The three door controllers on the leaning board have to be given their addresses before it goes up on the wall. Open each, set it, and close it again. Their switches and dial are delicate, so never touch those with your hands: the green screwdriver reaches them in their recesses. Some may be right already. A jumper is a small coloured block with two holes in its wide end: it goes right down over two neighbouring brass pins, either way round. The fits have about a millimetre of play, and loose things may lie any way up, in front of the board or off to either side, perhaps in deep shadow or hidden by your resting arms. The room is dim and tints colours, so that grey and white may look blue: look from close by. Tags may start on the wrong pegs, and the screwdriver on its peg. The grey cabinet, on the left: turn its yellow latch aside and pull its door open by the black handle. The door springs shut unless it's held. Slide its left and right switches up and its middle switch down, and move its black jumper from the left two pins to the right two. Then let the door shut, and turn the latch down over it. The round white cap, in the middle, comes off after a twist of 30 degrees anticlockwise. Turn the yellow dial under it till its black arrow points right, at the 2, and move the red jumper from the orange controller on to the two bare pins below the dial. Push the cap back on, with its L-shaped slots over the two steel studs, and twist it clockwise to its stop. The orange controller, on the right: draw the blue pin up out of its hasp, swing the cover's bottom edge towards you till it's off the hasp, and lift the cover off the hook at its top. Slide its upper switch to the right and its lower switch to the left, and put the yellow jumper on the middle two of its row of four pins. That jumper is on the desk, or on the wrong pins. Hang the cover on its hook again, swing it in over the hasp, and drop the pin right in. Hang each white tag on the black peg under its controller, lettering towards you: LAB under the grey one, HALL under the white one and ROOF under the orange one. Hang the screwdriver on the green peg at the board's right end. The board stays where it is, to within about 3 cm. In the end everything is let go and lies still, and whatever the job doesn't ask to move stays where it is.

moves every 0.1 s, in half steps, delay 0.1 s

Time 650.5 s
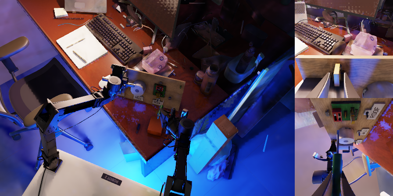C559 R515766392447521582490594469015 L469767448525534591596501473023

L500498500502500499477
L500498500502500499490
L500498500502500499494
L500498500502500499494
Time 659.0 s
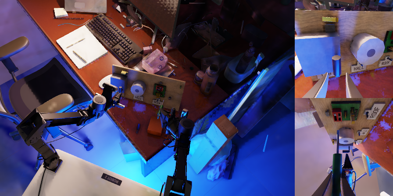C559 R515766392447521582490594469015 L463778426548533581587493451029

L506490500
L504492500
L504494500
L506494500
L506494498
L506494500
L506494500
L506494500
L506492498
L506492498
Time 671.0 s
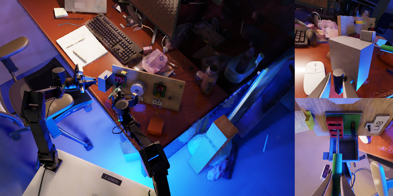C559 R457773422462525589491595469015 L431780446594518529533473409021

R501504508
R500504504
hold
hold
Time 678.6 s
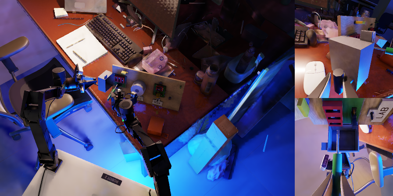C559 R454772419448523582492595469015 L431780446594518529533473410021

R501494497
R502496499
R502496499
R502496499
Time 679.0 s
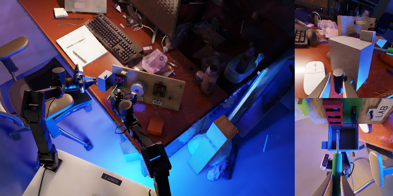C559 R454771419448523583491595469015 L431780446594518529533473410021

hold
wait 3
R504502509
R505506517500502500490
R505508524
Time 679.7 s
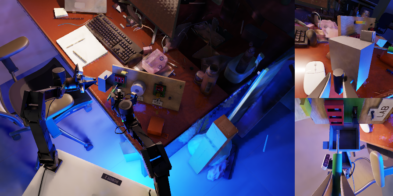C559 R455770420449522583491595469015 L431780446594518529533473410021

R505512522
R505510517497502499490
R502508516
R502512516
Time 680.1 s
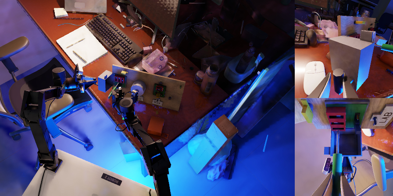C559 R456771423450522584490595469015 L431780446594518529533473410021

R505514517
R503512512
R500508506
R497506503
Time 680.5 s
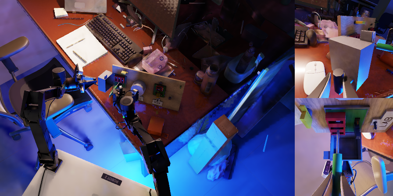C559 R456772425451523584490595469015 L431780446594518529533473410021

R497506503
R498508501
R498508501
R498508501
R498508501
R498508501
R498508501
R498506501
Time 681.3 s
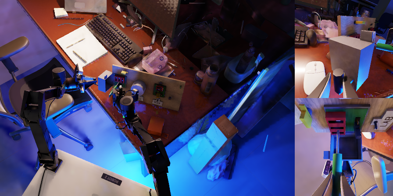C559 R456772425450523584490594469015 L431780446594518529533473410021

hold
hold
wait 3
R500502500502492504490
R500502500502482506490
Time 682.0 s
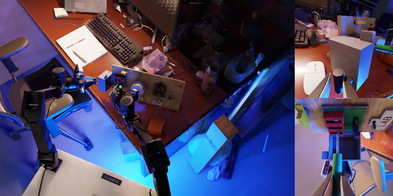C559 R456773425449523583491594468015 L431780446594518529533473410021

R497500499505476507490
R497500499506474509490
R497496499505482507490
R495494498503490503490
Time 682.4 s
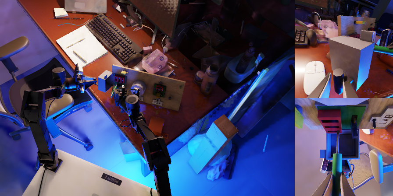C559 R457774425437520575491594467015 L431780446594518529533473410021

R495490498
R497494499
R497494499
R497494499
R497496499
R497496499
R499494498
R497494499
R497494499
R497496499
R497496499
R499496503
R500496504
R502496504
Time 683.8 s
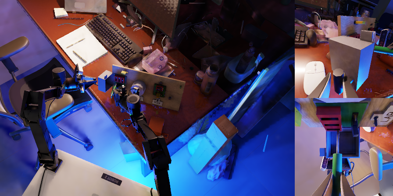C559 R456774425436519575491594468015 L431780446594518529533473410021

R501496502
R500496500
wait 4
R501498502
R502500504
R500500506
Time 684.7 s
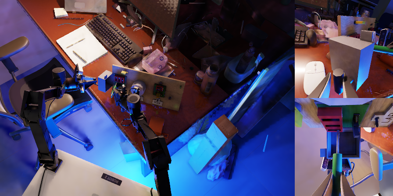C559 R456774426436519574491594468015 L431780446594518529533473410021

R501502508
R502504504
R501506502
R500508500
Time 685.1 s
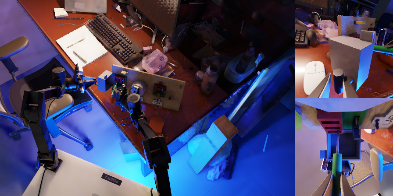C559 R456774427436518574491595469015 L431780446594518529533473410021

R499512498
R502510499
R503510501
R502508506
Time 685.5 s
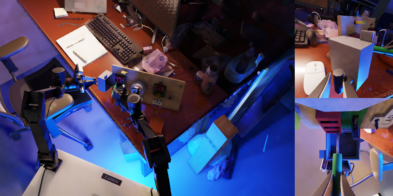C559 R456775426435518574491595469015 L431780446594518529533473410021

R503508507
R506502509
R507500508
R507500508
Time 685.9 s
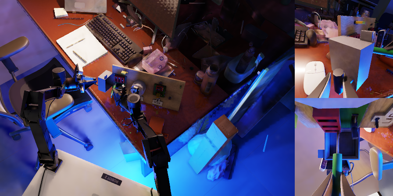C559 R455775427434518573491595469015 L431780446594518529533473410021

R507500506
R507502506
R507504506
R507502506
R506504504
R506504504
R508504503
R508504503
R506504504
R506504504
R506504504
R508504503
R503502501
R497500497500500500490
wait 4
R502496495
R503492490500504500490
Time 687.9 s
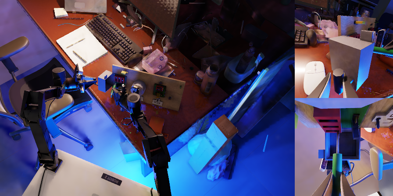C559 R455775427434518573491595469015 L431780446594518529533473410021

R503490486
R498486484500502500490
R494484479
R491486478
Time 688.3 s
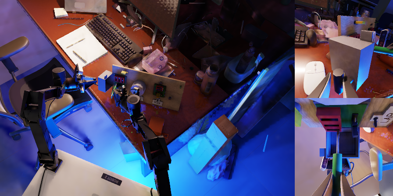C559 R456774424436519575491595469015 L431780446594518529533473410021

R491486478
R492488481
R493488483
R493488483
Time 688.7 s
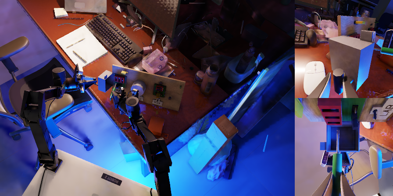C559 R455773421436519575492595469015 L431780446594518529533473410021

R493486483
R494488485
R494490491
R496492495
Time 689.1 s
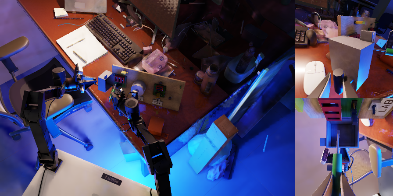C559 R454772419436519575492595469015 L431780446594518529533473410021

R497492497
R497492497
R497492499
R497492499
R497492499
R497492499
R497492499
R497492499
R497492499
R497494499
R497496499
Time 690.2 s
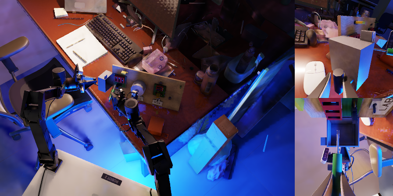C559 R454771418436519575491595469015 L431780446594518529533473410021

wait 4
R503502507
R504504516
R508510519
R505518513
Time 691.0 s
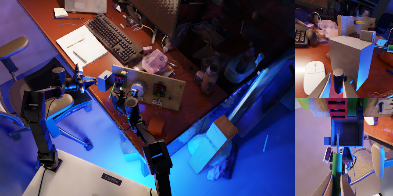C559 R455770420436517575490595470015 L431780446594518529533473410021

R505518511
R503516514
R507518517
R507518517
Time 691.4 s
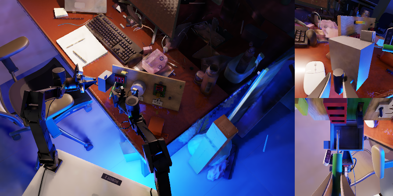C559 R455771422436517575490595470015 L431780446594518529533473410021

R504516509
R503516503
R503516501
R501514502
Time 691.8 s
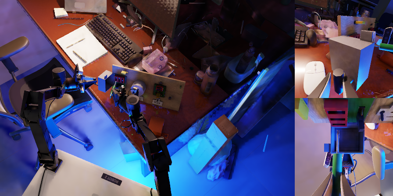C559 R455771423436517575490595470015 L431780446594518529533473410021

R503516501
R503516501
R503516501
R503516501
R501516502
R501512502
R500508500
R500506500
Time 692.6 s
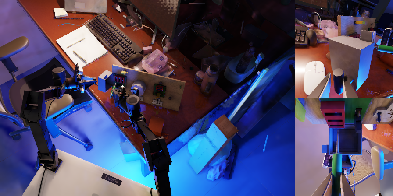C559 R456772424436518575490595469015 L431780446594518529533473410021

R500504500
R500504500
R500504500
R500506500
R500504500
R500504500
R500504500
R500504500
R500504500
R502504504498494501490
R501504508499488503490
R500502506501490502490
hold
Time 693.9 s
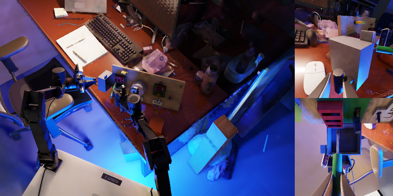C559 R456773425433518572491594468015 L431780446594518529533473410021

hold
R498496501
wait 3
R501498502
R500500504
R500500504
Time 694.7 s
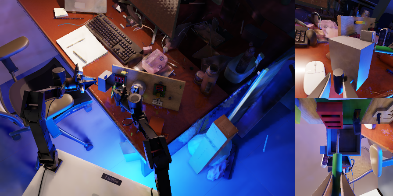C559 R456773425432518571491594468015 L431780446594518529533473410021

hold
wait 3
R503500503
R502500506
R503500507
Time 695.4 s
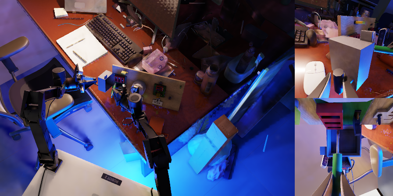C559 R456773426432517571491595469015 L431780446594518529533473410021

R501502508
R502506504
R500510500
R499510498
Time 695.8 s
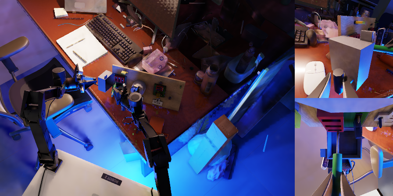C559 R456773427432517571491595469015 L431780446594518529533473410021

R501512497
R501512497
R501508502
R502506504
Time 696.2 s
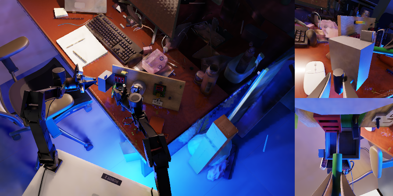C559 R456775427432517571491595469015 L431780446594518529533473410021

R502506506
R504502505
R504500505
R503500503
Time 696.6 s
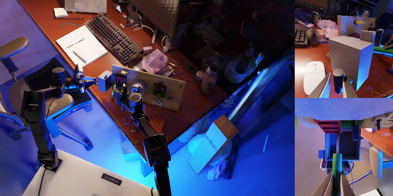C559 R456775428432516571491595469015 L431780446594518529533473410021

hold
R503504501
R503504501
hold
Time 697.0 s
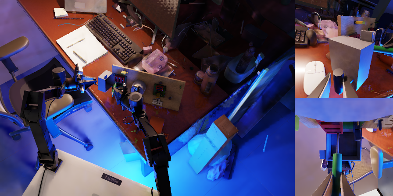C559 R456774428432517571491595469015 L431780446594518529533473410021

R503504501
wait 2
R502494504
R502486506
R503478507
R503476507
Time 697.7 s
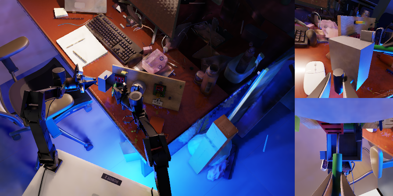C559 R456773428432518571491594468015 L431780446594518529533473410021

R505472507
R505470507
R502472506
R502474504
